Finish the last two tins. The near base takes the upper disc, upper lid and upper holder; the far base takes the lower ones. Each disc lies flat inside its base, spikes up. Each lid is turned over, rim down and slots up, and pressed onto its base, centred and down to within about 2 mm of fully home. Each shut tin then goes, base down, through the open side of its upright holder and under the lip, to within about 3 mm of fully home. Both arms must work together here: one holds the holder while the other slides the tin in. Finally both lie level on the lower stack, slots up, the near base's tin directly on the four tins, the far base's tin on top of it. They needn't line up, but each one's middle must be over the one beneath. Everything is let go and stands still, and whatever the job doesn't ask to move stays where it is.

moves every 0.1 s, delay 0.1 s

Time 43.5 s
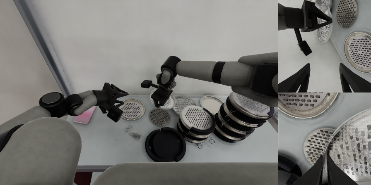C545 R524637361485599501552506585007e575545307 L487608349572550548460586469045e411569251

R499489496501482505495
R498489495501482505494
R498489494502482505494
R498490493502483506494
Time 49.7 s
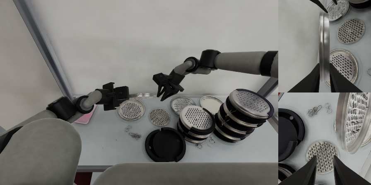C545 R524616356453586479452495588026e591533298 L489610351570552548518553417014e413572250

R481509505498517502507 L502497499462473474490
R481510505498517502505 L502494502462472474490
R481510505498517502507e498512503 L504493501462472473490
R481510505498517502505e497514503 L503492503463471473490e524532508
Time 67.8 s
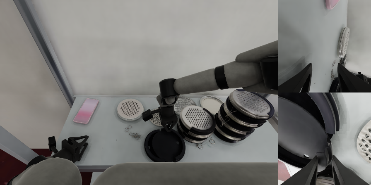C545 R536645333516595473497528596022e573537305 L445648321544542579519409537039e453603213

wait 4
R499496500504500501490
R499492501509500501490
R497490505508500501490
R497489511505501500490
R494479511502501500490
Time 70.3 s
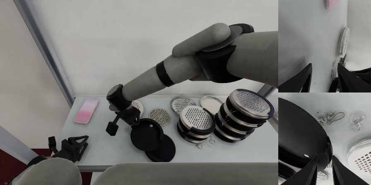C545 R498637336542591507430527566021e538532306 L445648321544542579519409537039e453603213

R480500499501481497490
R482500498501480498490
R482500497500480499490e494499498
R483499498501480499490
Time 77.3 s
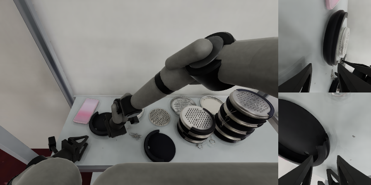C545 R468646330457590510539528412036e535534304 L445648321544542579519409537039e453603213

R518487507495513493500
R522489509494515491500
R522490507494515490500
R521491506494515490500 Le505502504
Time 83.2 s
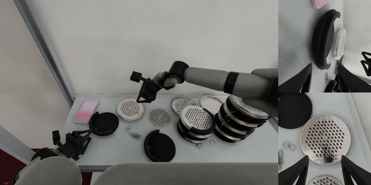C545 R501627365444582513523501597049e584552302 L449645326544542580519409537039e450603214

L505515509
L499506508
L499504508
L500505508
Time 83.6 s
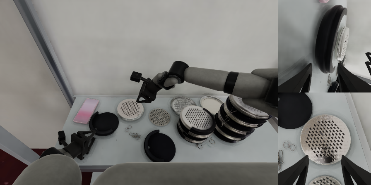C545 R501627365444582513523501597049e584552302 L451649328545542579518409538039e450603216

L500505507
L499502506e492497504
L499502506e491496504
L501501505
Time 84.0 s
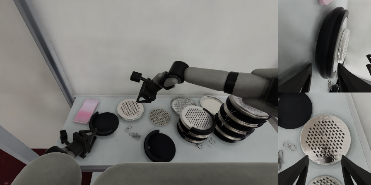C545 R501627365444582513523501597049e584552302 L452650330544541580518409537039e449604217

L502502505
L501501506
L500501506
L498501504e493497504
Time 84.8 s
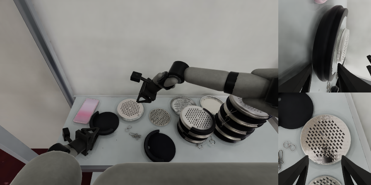C545 R501627365444582513523501597049e584552302 L453650333544541580518409537039e447603219

L497502501
L497501501
L498501500
L498501500
L498501500
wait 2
L499501499
L499502499
L499503499499500500493
L499503499499500500493
L500502499499500500493e493495500
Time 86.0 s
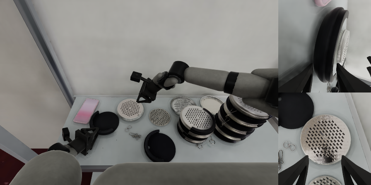C545 R501627365444582513523501597049e584552302 L453651333544541580518409537033e446603219

Le492495499
hold
L502498500
L502498500501500499471
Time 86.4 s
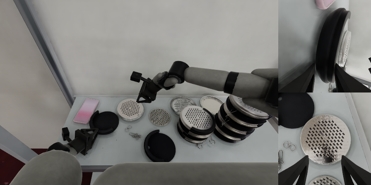C545 R501627365444582513523501597049e584552302 L452652334543542579519409538029e444602220

L502499499501500499471
L502499499500500499472
L502499499500500500472
L502499499500501500472
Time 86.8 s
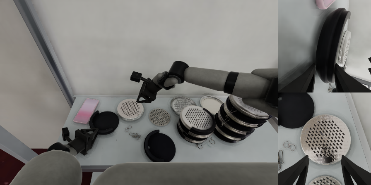C545 R501627365444582513523501597049e584552302 L452651334543542580519409538029e444602220

hold
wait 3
R505509502500495495506
R510519505500491490506
R514525508500488487508
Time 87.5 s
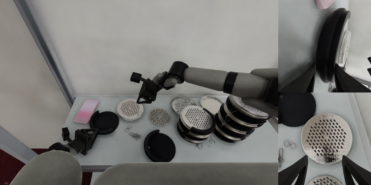C545 R502629365446584510519501598053e583552303 L452651334544542580519409538029e444602219

R511521508500487487506
R510520509501487487508
R510521509501487487506
R511523508501488488508
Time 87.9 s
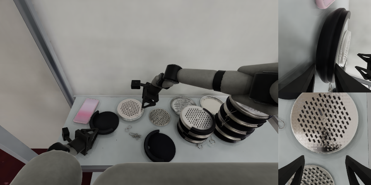C545 R507639368461592501502500600063e575552306 L452651334544542579519409538029e444602219

R511524507501488488505
R505525504500492492500
R499527500500496496500
R497518497
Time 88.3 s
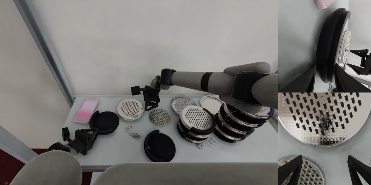C545 R511649371473596497489500599069e566554308 L452651333544542579519409538029e444602219

R496510499
R495505503
R490503502
R487502499
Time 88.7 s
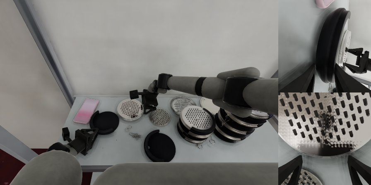C545 R509654369474596496488501599069e563557308 L452651333544542579519409538029e444602219

R491500501
R494500504
R495500505501499499500
R493500505
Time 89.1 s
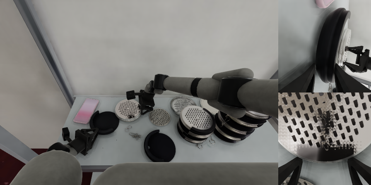C545 R505654370474596497488500599069e559557308 L452651333544542579519409538029e444602219

R492499505500498499500
R492499504
R490499503500498500500
R490499501
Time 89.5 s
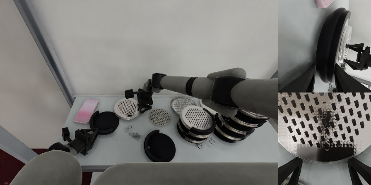C545 R503654372475597496487500599069e556557308 L452651333544542579519409538028e444602219

R492500499
R494500498
R494500498
R494500498
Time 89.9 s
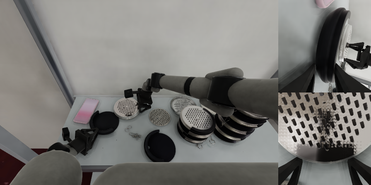C545 R503654373475597497487500599069e554557308 L452651333544542579519409538028e444602219

R494500498
R495500498
R496500498
R496500497
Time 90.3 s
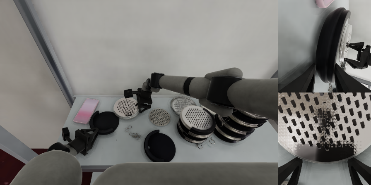C545 R503654373475597497486500599069e554558308 L452651333544542579519409538028e444602219

R496500498
R497499498
R497499498
R497499498
R497499498
R497499498
R497499498
R497499498
R498499498
R498499498
R498499499
R497499499
R492499499500492500500
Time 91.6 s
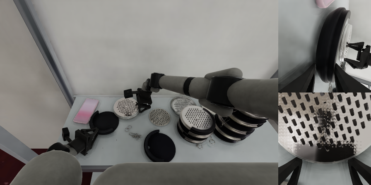C545 R502654373475597497486500599070e553558308 L452652333544542579519409538028e444602219

R487500499500485500500
R481499495500485500500
R489498498502490498500
R492500498502492497500
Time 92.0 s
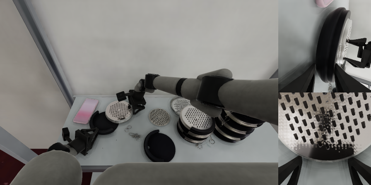C545 R491653368473596490466500594070e547558308 L452652333544542579519409538028e444602219

R494501498501492497500
R490500497501491498500
R489500497502491498500
R498501500502495497500
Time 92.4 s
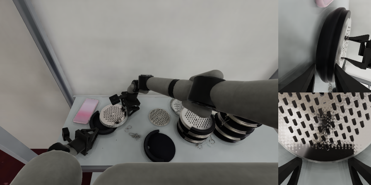C545 R483653365475596487452500588070e542558308 L452652333544542579519409538028e444602219

R511502506501500497500
R520502512501502497500
R522503512502503496500
R518503509502502496500
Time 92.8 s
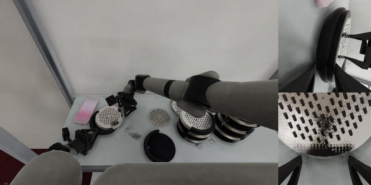C545 R481653364475596486449499586070e539558307 L452652333544542579519409538028e444602219

R511501505502502497500
R506499503502503497500
R508499506502503497500
R508496509503503498500
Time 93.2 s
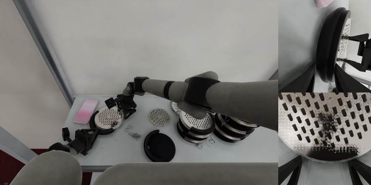C545 R480654361476596484448502586070e539559307 L452652333544542579519409538028e444602219

R509497508503503498500
R508497507503502497500
R511498510503502497500
R511498510503503497500
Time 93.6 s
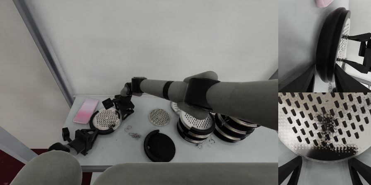C545 R477654359475596484448501586070e539559307 L452652333544542579519409538028e444602219

R509499508503503497500
R507499508503502498500
R510499509503503498500
R511499510503503497500
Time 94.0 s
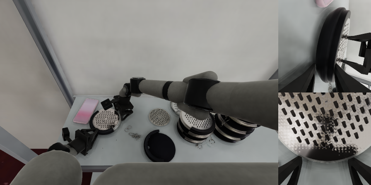C545 R476653358476596484448501586070e539559307 L452652333544542579519409538028e444602219

R513499511503502497500
R515500513503503497500
R515500513503503497500
R515500513503503497500
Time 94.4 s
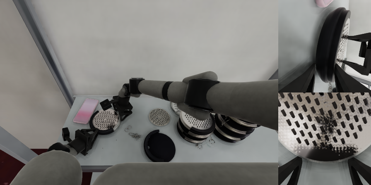C545 R475653357475596484449501586070e540559307 L452652333544542579519409538028e444602219

R512499511503502498500
R510500507
R506500504
hold
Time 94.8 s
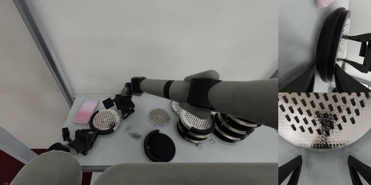C545 R479653360477596487451500587070e540558307 L452652333544542579519409538028e444602219

R499499500
R498498500
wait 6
R495499496
R491499493
R489499491
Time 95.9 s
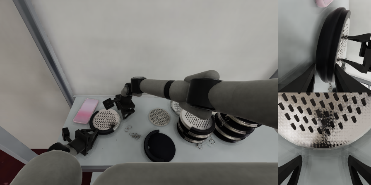C545 R478653360478597488450500587070e541558307 L452652333544542579519409538028e444602219

R490500492
R491500493
R492500493
R492501492
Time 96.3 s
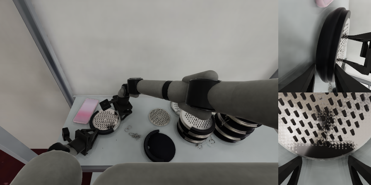C545 R475653358478597488450499587070e540559307 L452652333544542579519409538028e444602219

R492501492
R491501491
R492501492
R492500492
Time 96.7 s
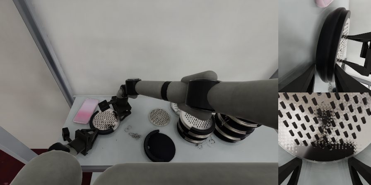C545 R475653357479597489451499587070e540559306 L452652333544542579519409538028e444602219

R492500493
R492500493498499502500
R492500493
R492500493
R492500493
R492500494
R493500494
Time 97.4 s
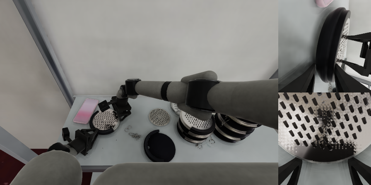C545 R475653357479597489451499587070e540559306 L452651333544542579519409538028e444602219

R493500493
R493500493
R493499494
R493499494
R493499494
R493499494
R493499494
R499499499
R505499504
R510486508
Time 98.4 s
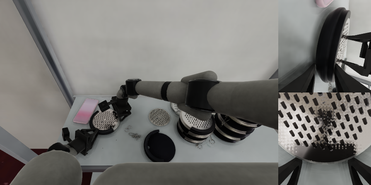C545 R475653357478597488451500587070e541558307 L452652333544542579519409538028e444602219

R514472511
R518462515
R519474515502502497500
R530482515501506496500 Le494495499
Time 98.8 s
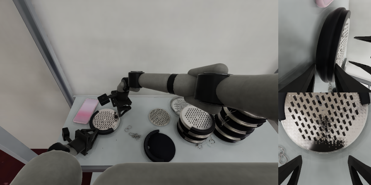C545 R474643358474596486449499586070e546554308 L452652333544542579519409538028e444602219

R537483512500508496500 Le493495499
R541476517501509496500
R532482516502507497500
R533486513502508497500
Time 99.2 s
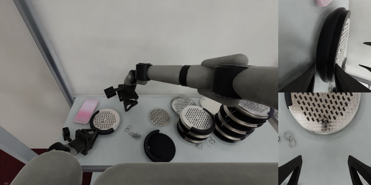C545 R484636361475596488456500590070e555549309 L453651333544542579520409538028e443601219

R538486511501511497500
R544482515502513496500
R539486517502510496500
R536487513502509497500 L499494500502499499490
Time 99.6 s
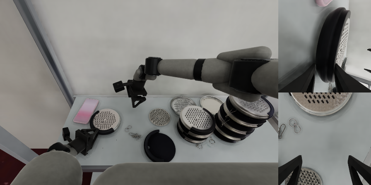C545 R495631363475596490468501595070e563545309 L453651333544542579519409538028e443601219

R537485511501511498500 L500488500504499497490e497496496
R542481514502513497500 L500484501506500497490e498496495
R537486515502511496500 L499484504505500498490
R535485513502510497500e520492494 L504482504505502498490
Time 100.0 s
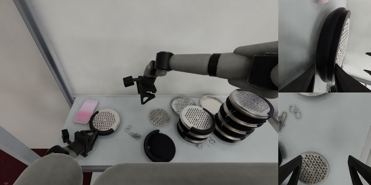C545 R506627366476597493480502598070e571541308 L453650332544539581516408535028e442600217

R535482511502511498500e522491493 L509478504505504497490
R542481513502513497500 L512475503506505497490
R538488512501511497500 L508480503505504498490
R535485511502510497500 L514482502503506499490
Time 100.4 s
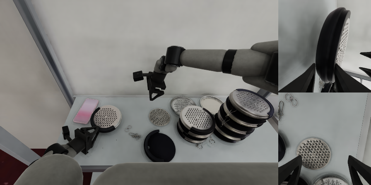C545 R519622368478597497495502600070e579537305 L456644333549533581515406529028e442600217

R536482509501512496500 L520480501502509500490e500501505
R543480511502514495500 L525477501501511500490e499501507
R536484512502510496500 L515483503501507499490
R534487508501510496490 L517480505502507499490
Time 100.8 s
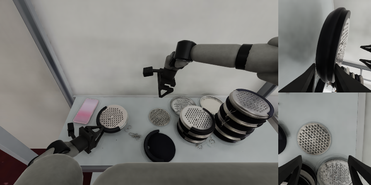C545 R528618369481598499507502600070e583534303 L462640331557534575518406528028e441599217

R537486505500512495490 L523479503502509500490
R543484505501514494500 L527476502502511500490
R547485507501515493493 L525476503502512500490
R546486504500514493493 L527476502502512500490e481491515
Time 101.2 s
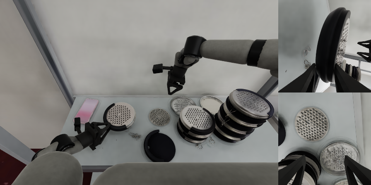C545 R540615369486599500522503598057e587531301 L471635331565533568520406526028e439599220

R542487503500513493500 L525476503502511500490e479488515
R544487503500514492492 L524477503502510500490
R545488502500514492492 L523478503502510501490
R545489502500514493500 L524477502502510500490e479486520
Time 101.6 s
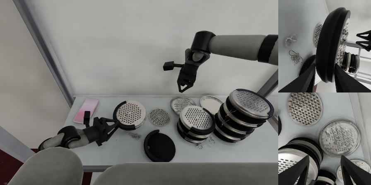C545 R553612369494600499537503593045e589528299 L481629330575533558524406523028e433596225

R547489502499514492492 L524478503502510500490e475482523
R548488501499515492492 L525480504502510500490
R544487501500514493500e506495495 L525480504503509500490
R544487500499514493493 L525481505503507500490e485485524
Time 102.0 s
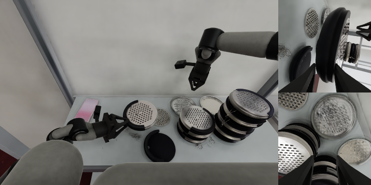C545 R569610368503600497554500584034e590526298 L493623330583533546527406519028e425590233

R546487501499514492492 L526484504502507501490e484482527
R544488500499513492500 L523485504503507501490
R543487500500513492492 L523487506503506501490
R545486499499514492492 L525489506503505501490e497492524
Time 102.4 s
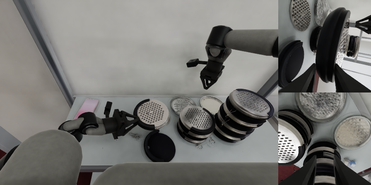C545 R581608368510599494566498575024e591525297 L502621329586533539528406517028e422587241

R544487499499514493500 L523490507503504501490e495489525
R528489501500508495500 L525490509504504501490
R512491501501503497500 L531492509503504501490
R505492502 L523492507502503500490e503496521
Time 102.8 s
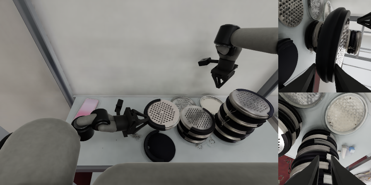C545 R593607367515598491575495566017e591525297 L513620329588534533530406515028e423586249

R507492501 L523489509503503500490e501492524
R508493501 L527491510504504501490
R508492501 L521493507503502501490
R506494501 L525490505502503499490e507496521
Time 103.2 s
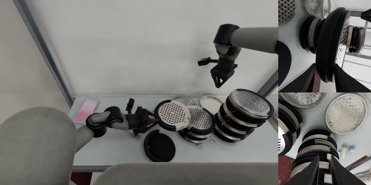C545 R593606367515598491575495566017e590524297 L523620330590534529531406514028e426587256

R506496501 L530492507502504500490e510494529
R504498500 L523490507503504500490
R502499500 L523487511504502500490
Re496494501 L531492508503504501490e515497526
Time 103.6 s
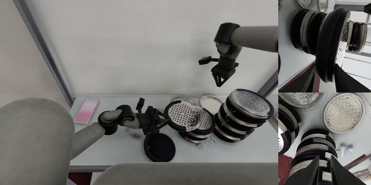C545 R594605368516598491575493566017e590524297 L533620331591534525532406513028e430587264

Re495494501 L525493504502503500490e508490525
R499498502 L520488509504503499490
R496498503 L521488511504502499490
R497500501 L525492504502503499490
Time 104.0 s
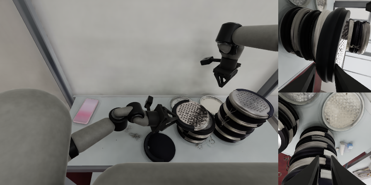C545 R595605367517598491576493565017e590523297 L541620332591535522533406512028e434586270

R497500501 L519491501502503499490e505486521
L513494505502502501490e501479524
L509493509502502502490
L508494510
